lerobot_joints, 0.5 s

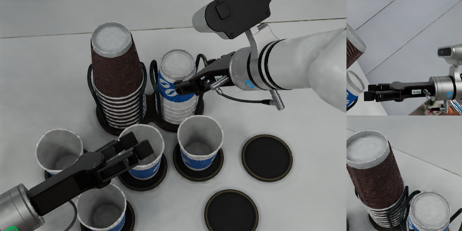R joints 52 108 -103 -74 -141 -66 190, 502 -16 174, 48 38 -79, 55 -83 -6, 62. L joints -3 -104 101 67 44 67 -116, 353 88 250, 47 -88 0, -55 -29 78, 63. Camera 110 57 782, 47 -4 -88, -8 -100 0
{"right_j1.pos": 52.4, "right_j2.pos": 108.3, "right_j3.pos": -103.3, "right_j4.pos": -74.3, "right_j5.pos": -141.4, "right_j6.pos": -66.3, "right_j7.pos": 190.3, "right_grip.pos": 98, "left_j1.pos": -2.6, "left_j2.pos": -103.6, "left_j3.pos": 101.0, "left_j4.pos": 66.7, "left_j5.pos": 43.8, "left_j6.pos": 66.9, "left_j7.pos": -115.9, "left_grip.pos": 100}

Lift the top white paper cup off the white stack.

{"right_j1.pos": 64.2, "right_j2.pos": 109.5, "right_j3.pos": -102.2, "right_j4.pos": -62.0, "right_j5.pos": -142.1, "right_j6.pos": -64.3, "right_j7.pos": 189.5, "right_grip.pos": 100, "left_j1.pos": -3.9, "left_j2.pos": -98.8, "left_j3.pos": 109.2, "left_j4.pos": 67.2, "left_j5.pos": 34.4, "left_j6.pos": 62.8, "left_j7.pos": -173.7, "left_grip.pos": 99}
